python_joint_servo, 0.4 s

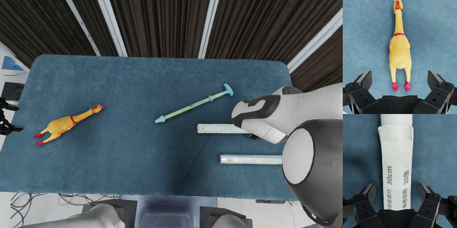R joints 2 18 -14 -146 15 163 17, 434 -358 26, 0 1 -100, -100 -6 0, 66. L joints 13 0 38 -134 -24 125 78, 348 577 202, 19 -29 -94, -83 -55 0, 85. Camera 144 -19 844, 38 4 -92, 8 -100 -1
right.servo_j([0.041, 0.315, -0.239, -2.547, 0.258, 2.841, 0.292])
right.gripper.move(0.066)
left.servo_j([0.220, 0.001, 0.667, -2.341, -0.412, 2.188, 1.353])
left.gripper.move(0.085)

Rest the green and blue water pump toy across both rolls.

right.servo_j([0.142, 0.047, -0.340, -2.561, 0.023, 2.604, 0.448])
right.gripper.move(0.046)
